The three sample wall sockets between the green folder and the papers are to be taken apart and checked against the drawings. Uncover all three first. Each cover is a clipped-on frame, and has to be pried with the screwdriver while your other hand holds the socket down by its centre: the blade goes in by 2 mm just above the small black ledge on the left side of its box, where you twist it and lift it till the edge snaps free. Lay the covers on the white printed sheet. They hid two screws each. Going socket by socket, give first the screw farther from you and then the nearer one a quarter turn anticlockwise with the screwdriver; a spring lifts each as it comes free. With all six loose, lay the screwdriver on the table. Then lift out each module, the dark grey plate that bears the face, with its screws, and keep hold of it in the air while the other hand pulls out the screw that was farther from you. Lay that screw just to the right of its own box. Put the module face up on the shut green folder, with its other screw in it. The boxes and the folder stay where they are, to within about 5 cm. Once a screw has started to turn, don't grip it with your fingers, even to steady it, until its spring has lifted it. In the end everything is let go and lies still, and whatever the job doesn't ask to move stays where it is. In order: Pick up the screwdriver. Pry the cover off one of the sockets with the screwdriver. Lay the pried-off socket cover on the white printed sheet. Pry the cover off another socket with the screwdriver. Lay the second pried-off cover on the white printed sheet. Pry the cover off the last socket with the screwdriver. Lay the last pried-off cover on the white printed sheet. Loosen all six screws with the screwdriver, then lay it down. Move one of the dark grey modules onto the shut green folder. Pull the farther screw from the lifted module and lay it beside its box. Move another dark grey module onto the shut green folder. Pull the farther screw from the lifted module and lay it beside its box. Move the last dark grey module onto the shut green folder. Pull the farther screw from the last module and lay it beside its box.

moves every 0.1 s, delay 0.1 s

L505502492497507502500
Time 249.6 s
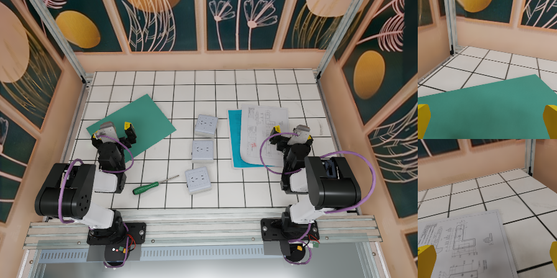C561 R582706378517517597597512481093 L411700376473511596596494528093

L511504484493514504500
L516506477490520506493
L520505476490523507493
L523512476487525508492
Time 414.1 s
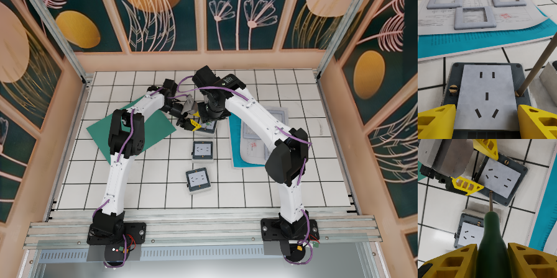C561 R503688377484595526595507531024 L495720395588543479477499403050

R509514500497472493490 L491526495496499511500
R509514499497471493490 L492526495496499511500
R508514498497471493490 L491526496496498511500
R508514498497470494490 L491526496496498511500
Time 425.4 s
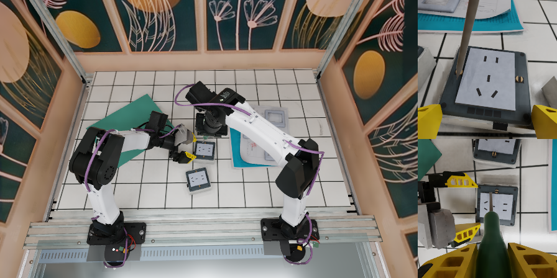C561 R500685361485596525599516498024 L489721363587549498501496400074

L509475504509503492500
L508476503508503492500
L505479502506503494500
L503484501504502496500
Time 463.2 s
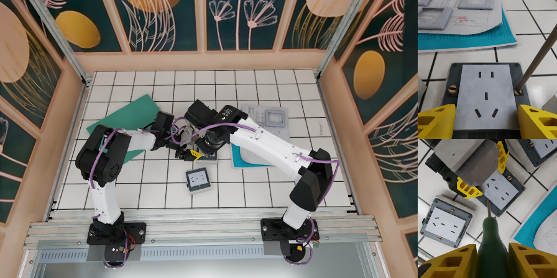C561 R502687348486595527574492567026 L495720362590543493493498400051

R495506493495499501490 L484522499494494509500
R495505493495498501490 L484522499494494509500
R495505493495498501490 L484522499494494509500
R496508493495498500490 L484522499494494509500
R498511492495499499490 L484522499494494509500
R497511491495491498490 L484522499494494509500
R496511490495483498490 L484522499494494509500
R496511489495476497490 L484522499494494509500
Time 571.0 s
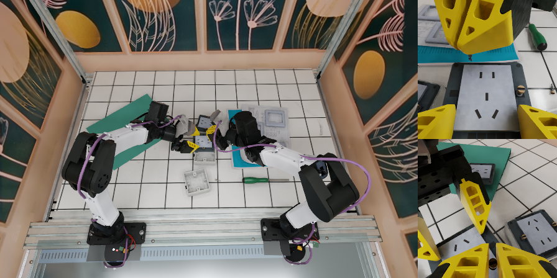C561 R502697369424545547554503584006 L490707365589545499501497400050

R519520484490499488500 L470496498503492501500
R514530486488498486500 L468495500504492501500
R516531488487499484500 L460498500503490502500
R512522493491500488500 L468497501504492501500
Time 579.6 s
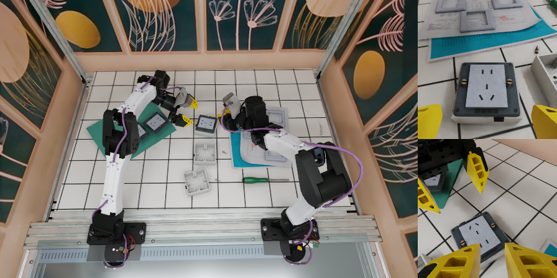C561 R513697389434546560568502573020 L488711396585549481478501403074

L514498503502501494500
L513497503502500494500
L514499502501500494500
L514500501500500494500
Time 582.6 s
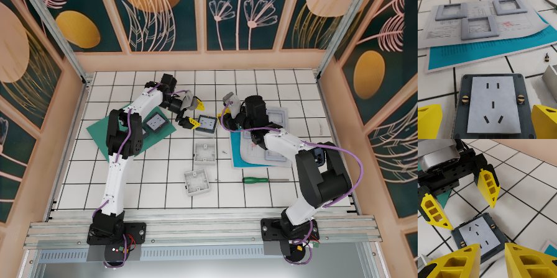C561 R513696389434546560568502573020 L495714396588544481477504403074

L499525495494500503500
L497526494494500504500
L495528493494500506500
L495528493494500506500
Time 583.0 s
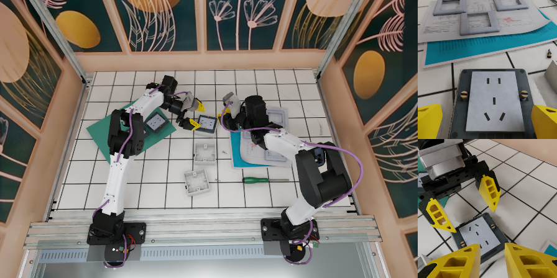C561 R513696389434546560568502573020 L495717397588544481477502403074

L495527493494500506500
L495527493494500506483
L495526493494500506483
L495525493494500505490
L496525493494500505500
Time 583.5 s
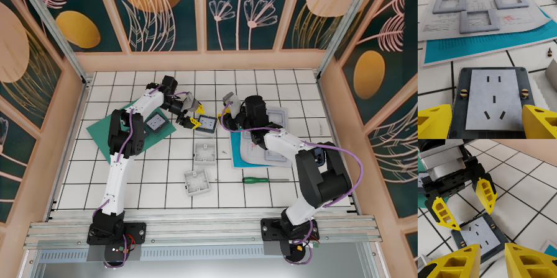C561 R513696389434546560568502573020 L495718397587545480477502403058

L496522493495500505500
L496518494496500505500
L496518494496500505488
L496518494496500504488
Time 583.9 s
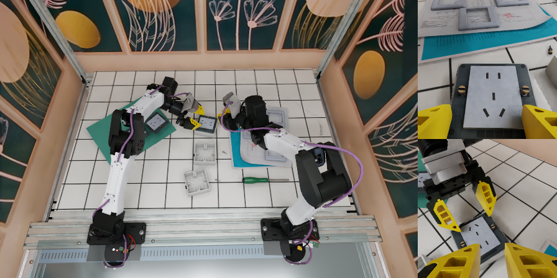C561 R513696389434546560568502573020 L494719396587544480477500403055

L497517496497500504493
L497516498499500504500
L497517498499500504500
L497517498499500504500
L499508498500500502500
L501500499501501500500
L501495499502501499500
L501489499503501499500
L501482498505501499500
L501475498506501498500
R496502504 L501469498504501499500
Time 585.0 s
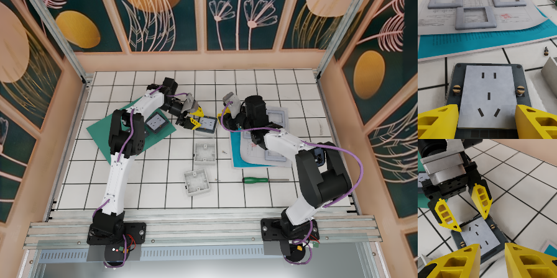C561 R513696389434546560568502573020 L494719395587544479477498403047

R493503507 L501464499502501499500
R491504509 L501460500501500500500
R491503510 L502460501
R490502511 L503465500502501497500
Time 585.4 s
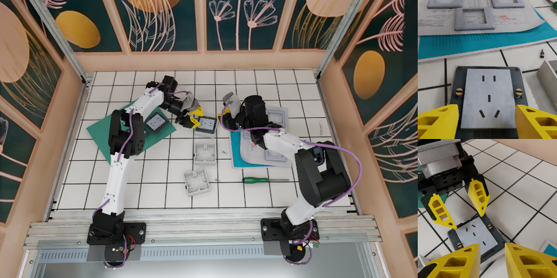C561 R513697390435547560569502573020 L494716395586546478477496403046

R488501511 L503466500503501497500
R488501512 L504464502504501496500
R487502511 L503468501504501496500
R487501511 L503469500504501496500
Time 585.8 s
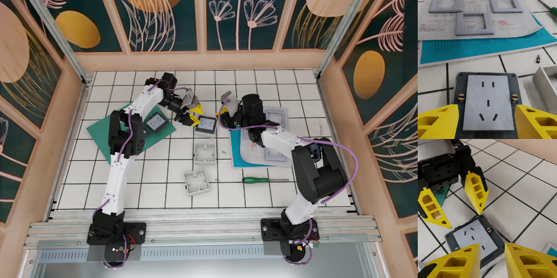C561 R511698391435547560569502572020 L494712395586547478477495403046

R489499510 L503472500504501496500
R491498508 L504474501505501496500
R493498507 L504474502505501496500
R493498506 L504474503506501495500
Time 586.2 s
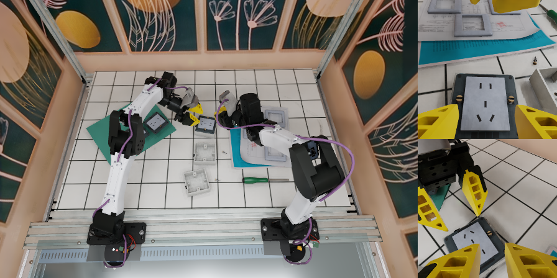C561 R510699392435548560569502572020 L493712394585547477478493403046

R493498506 L504474503506501495500
R493498506 L504476502505501495500
R494498506 L504477502505501495500
R496497504 L503480501504500496500
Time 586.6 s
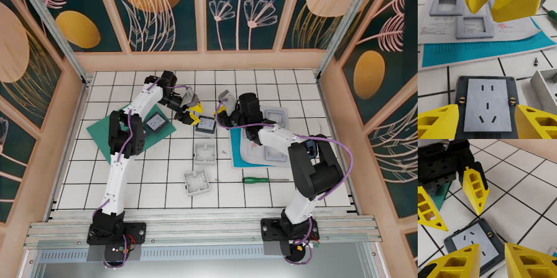C561 R509699393435548559569502573020 L494710395586547478477496403046

R498496503 L503483499502500496500
R498496502 L502484499502500497500
R499498501 L501486500502500497500
L500490500
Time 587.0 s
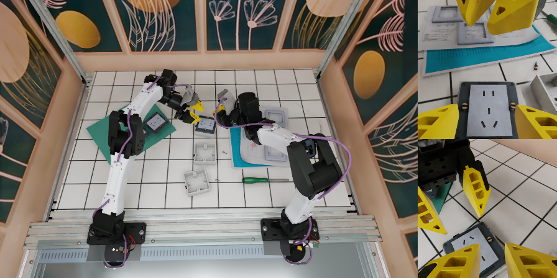C561 R509698394435546560568502573020 L494707395586545478477497403046

L500495500
hold
L499504500
L499505501
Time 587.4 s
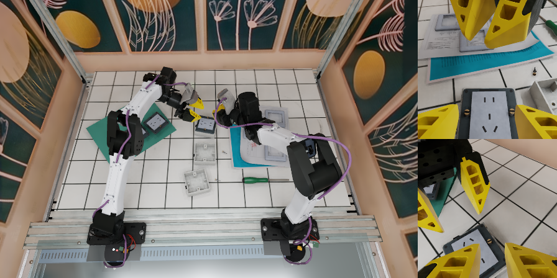C561 R508698394435546560568501573020 L495705395587544478477499403046

L500503501
L500502502
L500502502
L500502502
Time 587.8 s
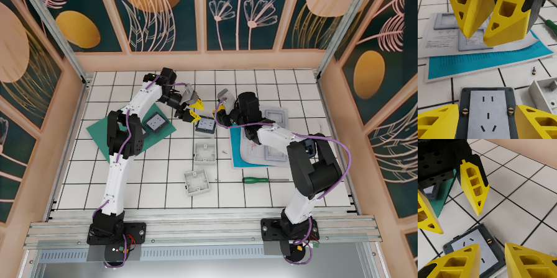C561 R508698394435546560568501573020 L495705395587544478477498403046

L500502501
L500502501
L500502501
hold
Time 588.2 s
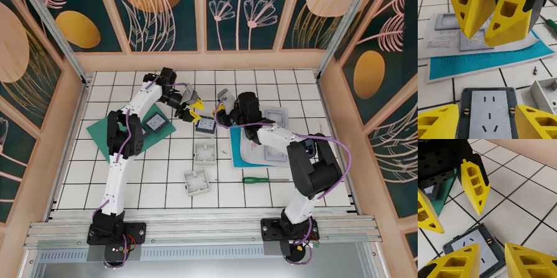C561 R508698394435546560568501573020 L495705395587544478477499403046

hold
L499502500500500501529
L499502500500500501529
L499502500500500501516
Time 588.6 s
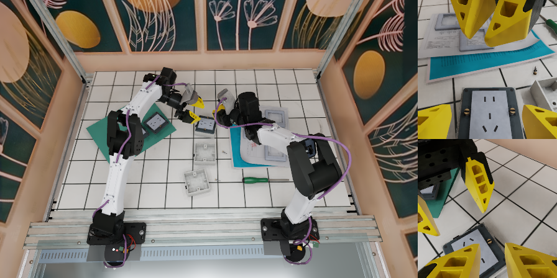C561 R508698394435546560568501573020 L495705395587544479477499403066

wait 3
L500509500
L500514500501500500500
L500519500
L500514501
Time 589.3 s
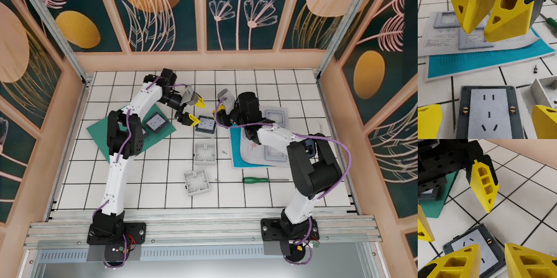C561 R508698394435546560568501573020 L495707395587544478477498403074

L501508502504500500500
L501508502504500499500
L500510501503500500500
L501506502504500499500
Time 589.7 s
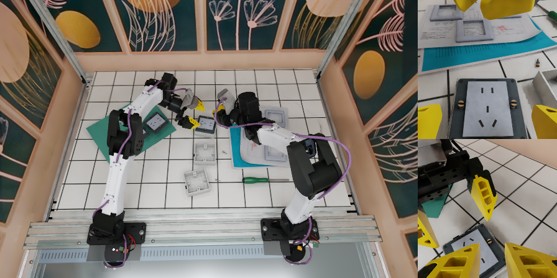C561 R508698394435546560568501573020 L494712394587544478477498403074

L501504503504500499500
L500505502504500499500
L500501502503500500500
hold
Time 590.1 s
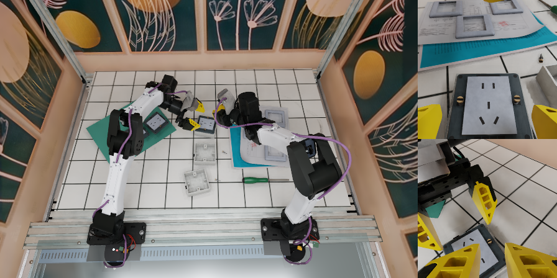C561 R508698394435546560568501573020 L495715395587544479477500403074

L500497502
L500497501
L500497501
L500497501
L500497500
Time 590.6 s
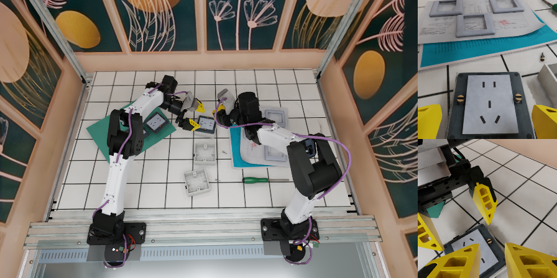C561 R508698394435546560568501573020 L495715395587544479477501403074

L500497500
L500497500
L501498500
hold
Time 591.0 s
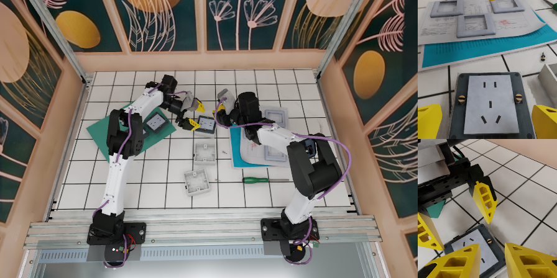C561 R508698394435546560568501573020 L494715395587544480477501403074

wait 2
L500504498499500500500
L500509496497500500500
L500513496497500501500
L500514498496500501500
L501515499497500501500
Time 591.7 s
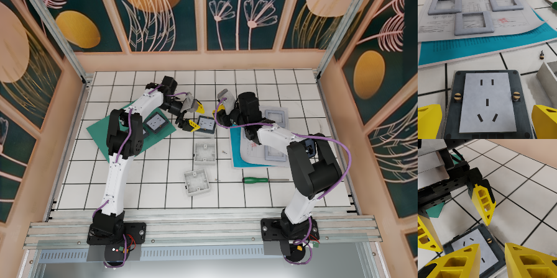C561 R508698394435546560568502573020 L494716394587545479477500403074

L501518499496500501500
L501519499496500501500
L501521499495500501500
L499525498495500503500
L497530498494500505500
L497530498494500505500
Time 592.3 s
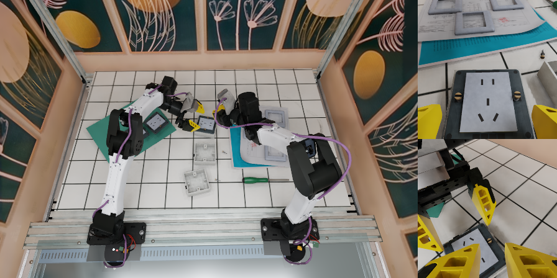C561 R508698394435546560568502573020 L494716394587545480477501403074

L498528498494500504500
L498527497494500503483
L499526497493500502483
L499526497493500502490
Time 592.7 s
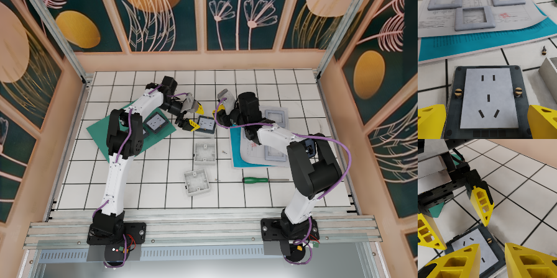C561 R508698394435546560568502573020 L494717395586547480477501403063

L499526497493500502500
L499523497494500502500
L499514498496500501500
L498513497496500502487
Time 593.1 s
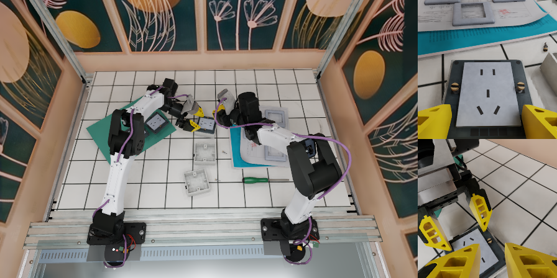C561 R508698394435546560568502573020 L494720395586546479477499403058

L498513497496500503488
L497512496496500503493
L497513496497499504495
L497512496497499504495
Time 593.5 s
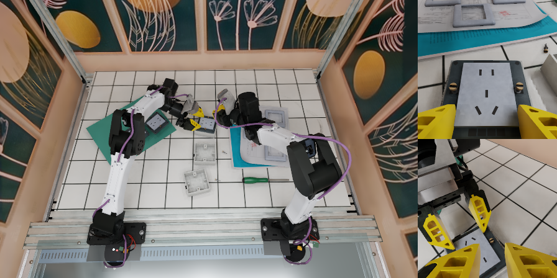C561 R508698394435546560568502573020 L494720395587545478476499403050

L497512496497500504495
L499504497498500501505
L501495497499500499500
L501490497500500499500
L501485497501500499500
L501478497503500498500
L501471496504500498500
L501463497501500499500
L501455498499500500500
L501448498
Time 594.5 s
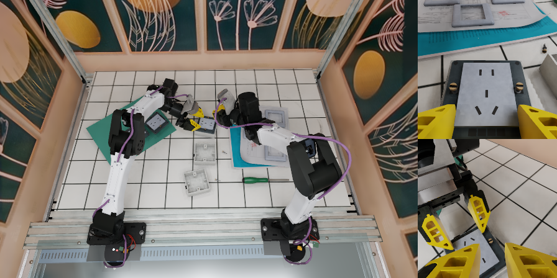C561 R508698394435546560568502573020 L494719394586546478477497403050

L502446498500500497500
L502459495499500496500
L503466496500500496500
L503469498502500495500
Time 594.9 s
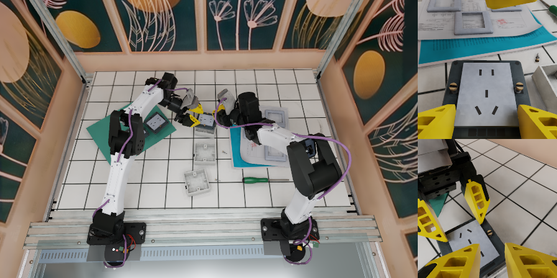C561 R508698394435546560568502573020 L494713394585548477477494403050

L504469500503500495500
L504469500504500495500
L504469500504500495500
L504470500504501495500
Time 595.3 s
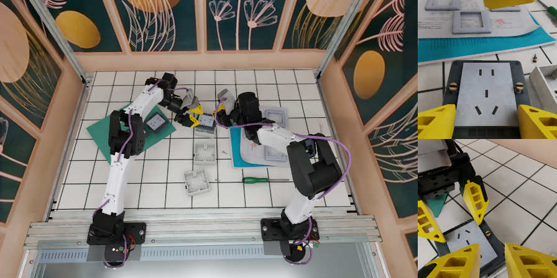C561 R508698394435546560568502573020 L493713394585548477477493403050

L504471500504501495500
L503473500504501495500
L502481499503501496500
L501490499501500497500
